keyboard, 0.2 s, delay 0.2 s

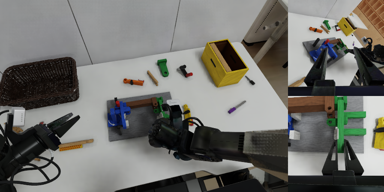R 77 592 244, -18 70 69, 98 8 18, 12. L -197 446 194, 65 18 74, 66 -62 -43, 50. Camera 671, 0 86 51, 100 0 0

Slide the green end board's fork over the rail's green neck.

R> d1 w6 q1 x12
